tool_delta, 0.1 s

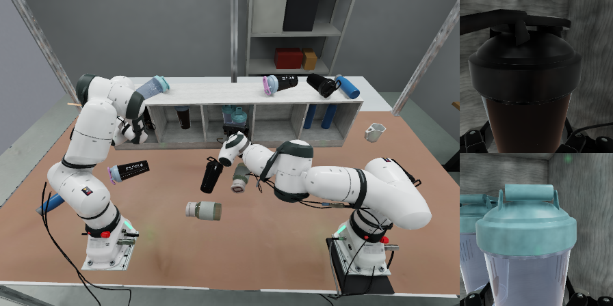R 50 833 1090, 25 7 97, 97 -2 -25, 77. L -520 832 1179, 31 23 92, 95 -1 -32, 77. Camera 967, -1 70 71, 100 1 0

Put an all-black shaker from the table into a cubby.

R496500499500500501511 L500500500500500500511
